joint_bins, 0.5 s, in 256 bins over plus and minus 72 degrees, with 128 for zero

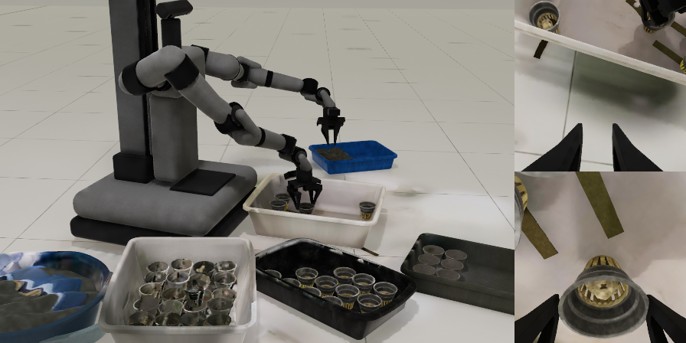R joints -22 -32 -74 -35 -63 19 -67, 363 232 58, 7 -4 -100, 66 76 1, 62. L joints 13 77 18 -90 22 -6 -79, 394 462 225, 21 -54 -82, -93 -37 0, 22. Camera 890 -1644 893, -33 88 -34, 94 35 0

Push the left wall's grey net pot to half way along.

127 151 128 88 146 157 132 60 128 130 126 128 130 127 131 64
